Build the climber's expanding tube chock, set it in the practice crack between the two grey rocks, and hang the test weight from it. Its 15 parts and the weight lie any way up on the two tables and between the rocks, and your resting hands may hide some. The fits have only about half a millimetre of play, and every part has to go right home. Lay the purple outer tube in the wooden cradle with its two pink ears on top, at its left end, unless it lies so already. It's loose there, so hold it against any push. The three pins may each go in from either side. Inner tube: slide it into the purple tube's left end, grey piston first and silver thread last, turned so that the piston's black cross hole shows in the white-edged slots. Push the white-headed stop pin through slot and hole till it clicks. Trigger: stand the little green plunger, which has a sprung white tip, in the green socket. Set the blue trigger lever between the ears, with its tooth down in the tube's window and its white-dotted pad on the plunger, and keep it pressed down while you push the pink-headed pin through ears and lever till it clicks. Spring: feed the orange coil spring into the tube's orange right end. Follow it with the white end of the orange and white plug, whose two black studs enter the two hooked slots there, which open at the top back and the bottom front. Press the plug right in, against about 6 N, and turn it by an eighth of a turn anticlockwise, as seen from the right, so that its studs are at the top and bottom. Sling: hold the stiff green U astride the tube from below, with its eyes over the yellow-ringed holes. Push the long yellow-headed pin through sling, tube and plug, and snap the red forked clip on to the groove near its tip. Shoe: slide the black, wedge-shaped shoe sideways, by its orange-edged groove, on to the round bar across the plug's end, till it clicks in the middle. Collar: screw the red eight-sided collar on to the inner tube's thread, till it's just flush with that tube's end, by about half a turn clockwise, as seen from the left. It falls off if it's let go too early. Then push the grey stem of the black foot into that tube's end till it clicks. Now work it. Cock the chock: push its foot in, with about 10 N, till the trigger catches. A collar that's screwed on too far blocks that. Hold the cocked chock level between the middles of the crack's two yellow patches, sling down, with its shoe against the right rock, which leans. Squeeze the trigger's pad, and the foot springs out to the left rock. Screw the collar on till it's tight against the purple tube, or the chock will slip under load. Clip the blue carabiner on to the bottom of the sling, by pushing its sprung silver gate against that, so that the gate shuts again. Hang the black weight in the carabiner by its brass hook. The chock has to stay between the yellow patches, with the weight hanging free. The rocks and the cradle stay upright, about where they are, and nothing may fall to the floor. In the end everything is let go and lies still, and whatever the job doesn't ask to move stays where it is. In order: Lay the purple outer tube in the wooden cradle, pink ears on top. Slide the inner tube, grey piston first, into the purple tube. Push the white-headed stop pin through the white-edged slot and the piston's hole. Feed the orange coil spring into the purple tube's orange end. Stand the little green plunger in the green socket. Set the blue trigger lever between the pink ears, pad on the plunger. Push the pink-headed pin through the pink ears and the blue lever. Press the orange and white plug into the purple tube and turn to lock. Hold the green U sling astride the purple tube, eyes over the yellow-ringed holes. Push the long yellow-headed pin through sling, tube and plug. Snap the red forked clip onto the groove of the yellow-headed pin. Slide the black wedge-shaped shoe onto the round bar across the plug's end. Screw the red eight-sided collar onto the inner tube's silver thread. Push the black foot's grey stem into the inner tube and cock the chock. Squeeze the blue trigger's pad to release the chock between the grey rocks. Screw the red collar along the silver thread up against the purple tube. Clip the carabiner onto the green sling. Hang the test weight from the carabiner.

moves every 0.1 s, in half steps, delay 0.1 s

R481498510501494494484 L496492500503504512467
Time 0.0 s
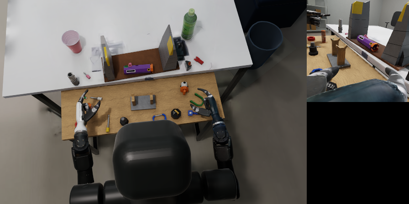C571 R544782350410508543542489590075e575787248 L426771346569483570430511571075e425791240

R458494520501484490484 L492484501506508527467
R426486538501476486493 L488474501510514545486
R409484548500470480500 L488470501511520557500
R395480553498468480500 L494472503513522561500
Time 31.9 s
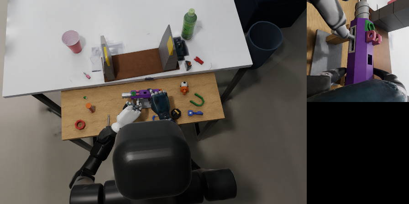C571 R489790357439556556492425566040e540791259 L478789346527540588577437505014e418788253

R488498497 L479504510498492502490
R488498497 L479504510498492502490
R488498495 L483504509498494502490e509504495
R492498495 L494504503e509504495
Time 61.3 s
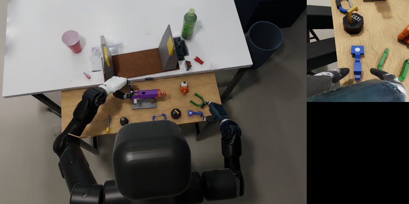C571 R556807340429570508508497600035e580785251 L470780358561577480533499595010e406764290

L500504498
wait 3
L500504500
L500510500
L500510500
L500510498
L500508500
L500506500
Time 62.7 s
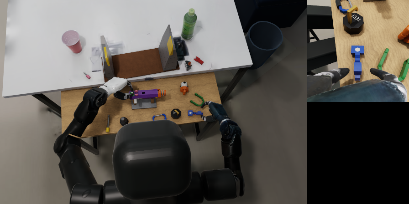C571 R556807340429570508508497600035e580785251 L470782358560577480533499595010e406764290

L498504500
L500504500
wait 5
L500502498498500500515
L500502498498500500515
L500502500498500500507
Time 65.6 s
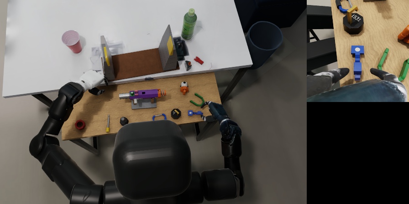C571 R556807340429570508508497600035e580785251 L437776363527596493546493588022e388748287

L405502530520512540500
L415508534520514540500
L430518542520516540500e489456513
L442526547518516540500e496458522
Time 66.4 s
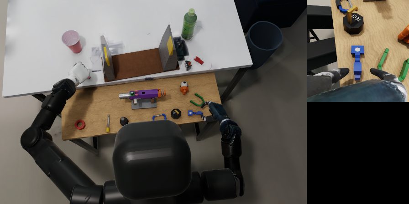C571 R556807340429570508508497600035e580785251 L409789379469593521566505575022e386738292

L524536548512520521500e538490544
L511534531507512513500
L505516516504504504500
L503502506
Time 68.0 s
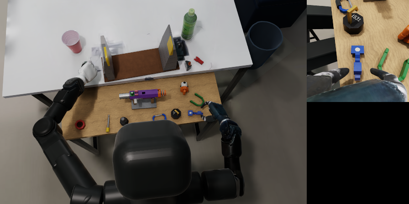C571 R556807340429570508508497600035e579785251 L412798387458586531573511567022e394739300

R490514501500500502490 L498518498
R486518501 L494520497
R488514499 L496520496
R490512499 L496518498e503494506
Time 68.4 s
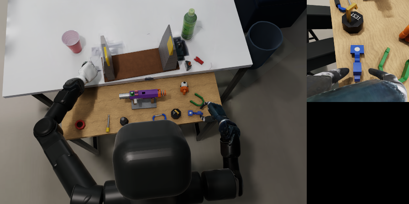C571 R555809340428569508509498600031e578786251 L412799388459586532574510567022e395739300

R490512499e480508498 L496518498e503492508
R488514497e478508498 L492518497
R486512499 L496512502
R492508499 L498510500
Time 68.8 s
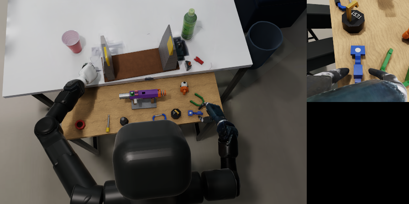C571 R553812340428569508508498600031e576787251 L411802387459586532574510567022e395739301

R496504500 L498508498
L496504500
L496504500
L496504498
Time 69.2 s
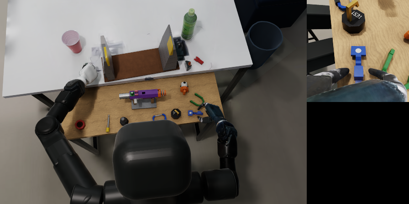C571 R552813340428569508508498600031e575787251 L412802387459586532574510567022e396739301

L498506498
L498504498
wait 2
R500500500500500500471 L498500500500500500475
R500500500500500500471 L500500500500500500475
R500500500500500500492 L498500500500500500490
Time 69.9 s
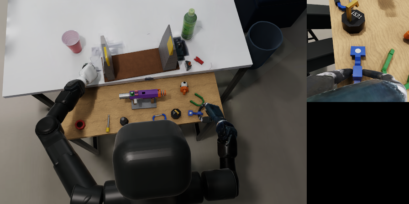C571 R552813340428569508508498600012e575787251 L412803387459586532573510567013e396739301

R500500500500500500492 L498500500500500500490
R500500500500500500492 L500500500500500500490
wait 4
L497474494500500498490
L491448487500500496490
L489426463505506488490
L493410445512510479490
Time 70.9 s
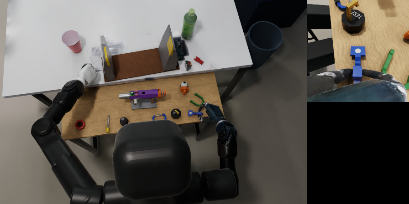C571 R552813340428569508508498600012e575787251 L412798385462587532575509566013e391736298

L505420428512514477490
L515436419508516479490e432454428
L539448421508522481490e449460439
L553452424510526483490
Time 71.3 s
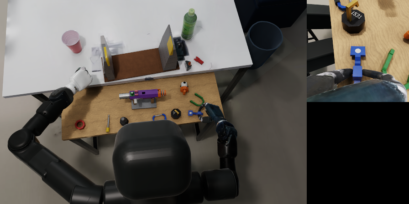C571 R552813340428569508508498600012e575787251 L414783371479589541581492558013e378729285

L565460430508526481490
L571470430506524478490
L578472437508526477490
L582476439510526477490
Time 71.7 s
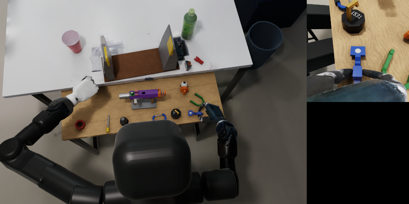C571 R552813340428569508508498600012e575787251 L428775358500588548588477542013e373726277

L585484443510526477490
L589490446508526475490
L593498452509524473490
L596502457511524471490
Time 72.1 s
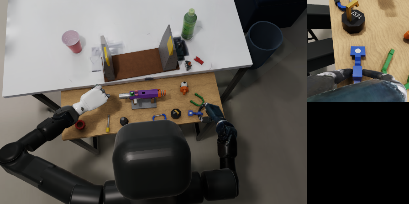C571 R552813340428569508508498600012e575787251 L444772347523582553588460524013e373730274

L600516463511522471490
L599528469509518471490
L600540477507514472490
L598548487506512474490e566606508
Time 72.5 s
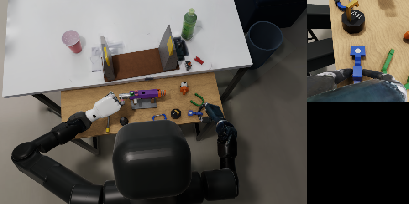C571 R552813340428569508508498600012e575787251 L463774341546570555581441507013e379743277

L578542499504508480490e562590506
L557534509501504484490
L527516510501502494490
L509502507
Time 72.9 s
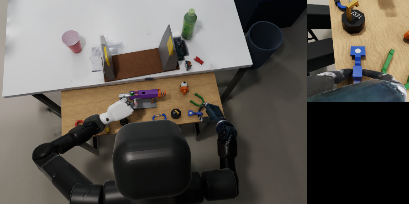C571 R552813340428569508508498600012e575787251 L476782340557563553573432502013e389758278

L500496504
L500496502
L500496502
L500496504
L500496502
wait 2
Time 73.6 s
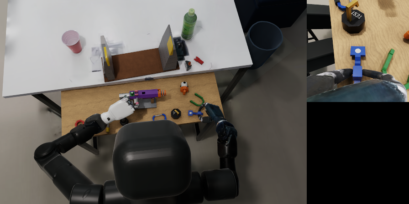C571 R552813340428569508508498600012e575787251 L477782341557562553573432501013e390758279

hold
R497474510504498500492
R492448517508494501492
R471418530518486504492
R456402538526480506492
R469434527518486504492
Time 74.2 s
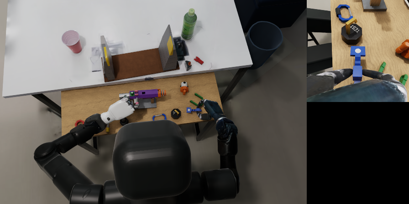C571 R549805342427568507504493600012e575787254 L477782341557562553573432501013e390758279

R489470513508494501492
R498492502
hold
hold
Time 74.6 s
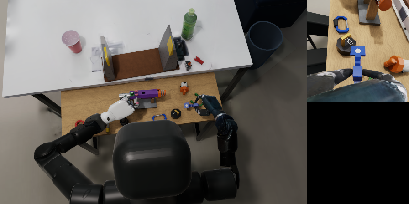C571 R546797346425566509499485599012e576786258 L477782341557562553573432501013e390758279

R494496501e502498502
R479482510506494505492e505498512
R456460520513488509492e508494525
R437440528519484512492e513490537
R419422529523478516492e517486552
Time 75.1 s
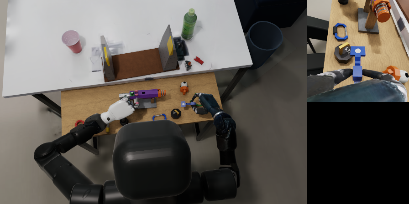C571 R540792348421561507494481598012e577785261 L477782341557562553573432501013e390758279

R405406528526474520492e520480562
R398398521526472522492e524474572
R395394511524470522492e527466581
R394394500520468524492e526458587
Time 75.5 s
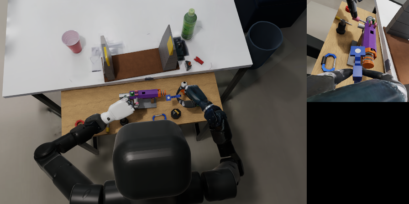C571 R520775351411546500482465592012e580782271 L477782341557562553573432501013e390758279

R399398489514468523492e528450591
R407408482508470521492e528442591
R420422477503474516492e528434589
R434440478497478512492e526428587
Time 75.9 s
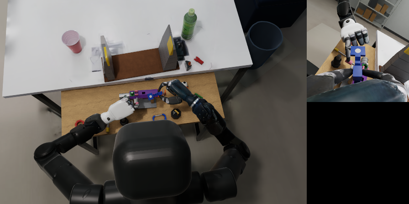C571 R499758346406529482471456585012e585773287 L477782341557562553573432501013e390758279

R447456481491484507492e527420583
R461474488486490501492e525414577
R476492494485496493492e524412570
R491506505485504487492e522410562
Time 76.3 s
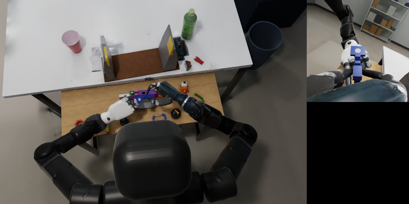C571 R488753341407520470465465587012e590759301 L477782341557562553573432501013e390758279

R507518513484510482492e521408554
R522526520484514478492e520410546
R536530527486518477492e519412538
R545532532490520475492e517418530
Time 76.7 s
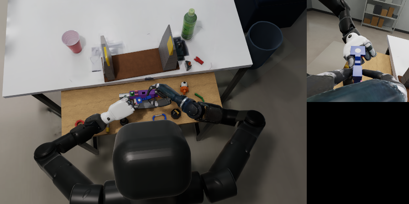C571 R489759342407524472468482593012e593746309 L477782341557562553573432501013e390758279

R553530531492522475492e516424522
R555526531494522475492e514432517
R554522527496520478492e511442511
R548514524498516482492e509454507
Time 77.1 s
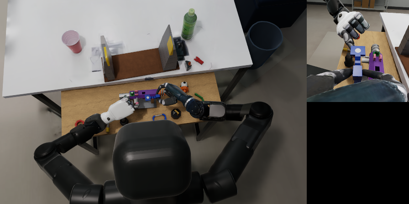C571 R500769348409539485483497598012e596731314 L477782341557562553573432501013e390758279

R537508517499512488492e508464505
R523502512501508492492e504478502
R510498505e502488502
R502496502
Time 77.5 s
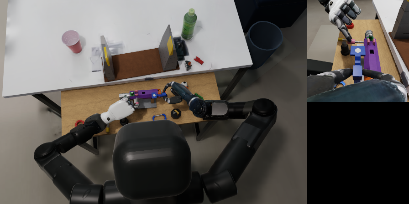C571 R506772350411545491490500600012e597726315 L477782341557562553573432501013e390758279

hold
hold
hold
R486500503e487496511
R451506512496500500492e448490539
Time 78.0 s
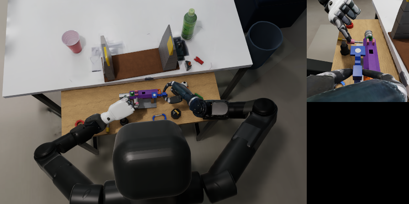C571 R506772351412546492491500600012e596725316 L477782341557562553573432501013e390758279

R406508522496498498492e399478569
R369500528503496492492e356462587
R359488527509496487492e334446581
R371478522515494485492e342440562
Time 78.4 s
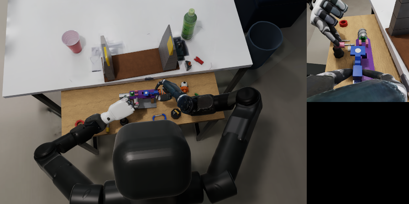C571 R494777356414551494496505600012e581721326 L477782341557562553573432501013e390758279

R406476514515492489492e386452536
R445480503508492497492e440474517
R476490500
R494500499
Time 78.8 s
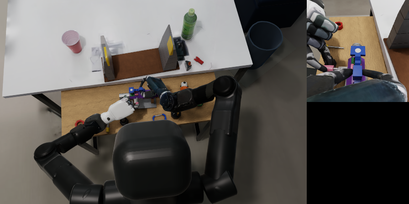C571 R480774358417556495493499600012e562713333 L477782341557562553573432501013e390758279

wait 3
R496504496
R497508492502498500492
R497512488502496500492e484490503
R499512490e482484504
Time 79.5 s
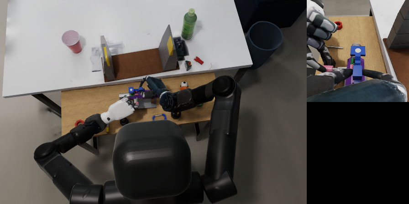C571 R480775358417556495493498600012e561713333 L477782341557562553573432501013e390758279

R495500493
R492492499
R496496498
R498498498
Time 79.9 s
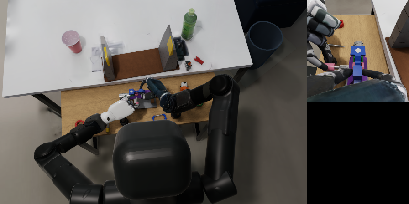C571 R479776357418557495492498600012e559712334 L477782341557562553573432501013e390758279

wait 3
R498502502502500498492
R498504504504500498492
R498508502
R500510500
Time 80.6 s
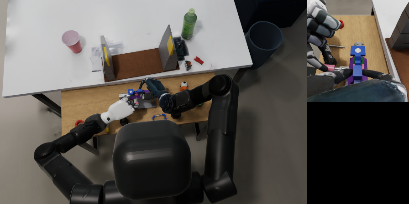C571 R479776357418557495492497600012e558712334 L477782341557562553573432501013e390758279

R502512500e488496501
R500512500e488496501
R498510502
R498510500
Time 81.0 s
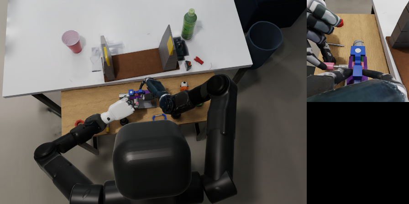C571 R479777357418557495492496600012e557712334 L477782341557562553573432501013e390758279

R502514498
R502514498
R502516500
R500516500
